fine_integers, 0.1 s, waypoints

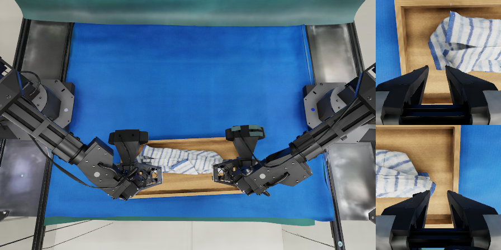R -182 -136 55, 26 -1 -97, 5 -100 2, 23. L -193 143 54, 27 3 -96, 5 -100 -1, 23. Camera -278 8 790, 29 -1 -96, 1 -100 1
-18176,-13643,5480,31020,786,4024,2302,-19257,14331,5385,-30898,-687,-4329,2254

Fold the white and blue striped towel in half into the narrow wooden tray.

-18275,-13858,9667,31243,816,3906,3410,-19468,14668,9697,-31129,-551,-4064,3450
